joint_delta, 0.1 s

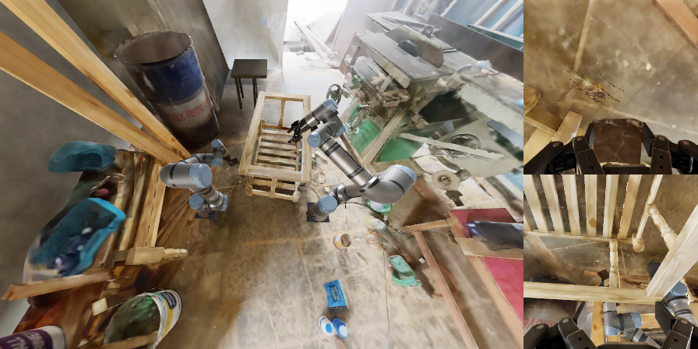R joints -50 -74 -96 -73 118 137, 362 -166 657, -1 61 -79, -100 0 1, 87. L joints -88 -89 -134 -40 81 -118, 415 296 261, 12 -16 -98, 88 48 3, 62. Camera -329 -19 1390, 49 2 -87, 3 -100 -1

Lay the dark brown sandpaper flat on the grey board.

R500500500500500500501 L503530521450502516490
